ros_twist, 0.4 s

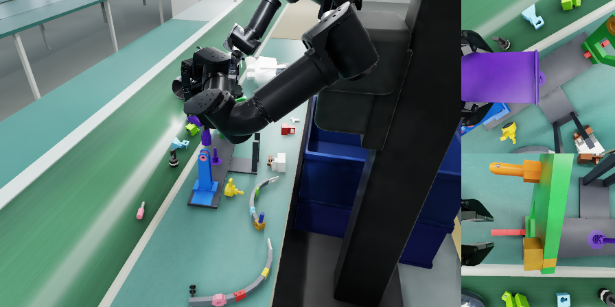R 390 -277 94, -3 26 -96, 99 11 0, 32. L 423 29 196, 0 0 -100, -89 46 0, 60. Camera 52 989 788, 21 -79 -57, -97 -26 0

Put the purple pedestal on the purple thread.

right_twist: {linear: {x: 0.000, y: 0.000, z: 0.000}, angular: {x: 0.00, y: 0.00, z: 0.00}}
right_gripper: {position: 0.032}
left_twist: {linear: {x: -0.036, y: -0.047, z: -0.045}, angular: {x: 0.00, y: 0.01, z: -0.25}}
left_gripper: {position: 0.048}
